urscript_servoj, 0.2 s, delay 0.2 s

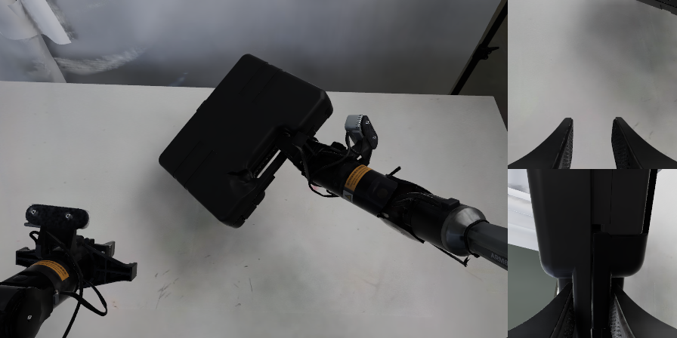R joints 26 101 -53 -37 -31 92, 411 -21 213, 68 67 -28, 9 -46 -88, 21. L joints -6 57 -25 -3 26 3, 249 271 162, 65 -8 -76, -13 -99 0, 24. Camera 7 30 747, 56 1 -83, 1 -100 0
servoj([0.4497, 1.7648, -0.9268, -0.6462, -0.5380, 1.6054]) # right
rq_move(202) # right
servoj([-0.0963, 0.9915, -0.4450, -0.0511, 0.4480, 0.0445]) # left
rq_move(193) # left

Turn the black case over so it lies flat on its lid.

servoj([0.4436, 1.7236, -0.9300, -0.6568, -0.5686, 1.6177]) # right
rq_move(255) # right
